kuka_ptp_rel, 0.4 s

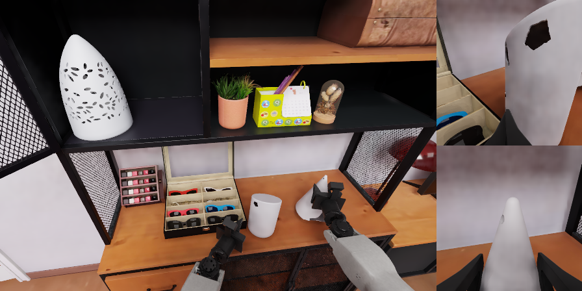R joints -15 -28 20 74 -32 8 -16, 765 -361 178, 99 -12 -2, -12 -99 0, 51. L joints 4 2 -19 -77 3 -11 15, 647 -30 117, 84 -54 1, -54 -84 0, 0. Torso joints -170. Base. Camera 153 59 813, 82 0 -58, 0 -100 1

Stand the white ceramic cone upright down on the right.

R: PTP_REL {A1 -0.78, A2 1.21, A3 0.66, A4 -4.13, A5 0.56, A6 3.01, A7 1.17}
R: GRIP(9.3)
L: PTP_REL {A1 0.00, A2 0.12, A3 0.08, A4 0.15, A5 0.00, A6 -0.06, A7 0.00}
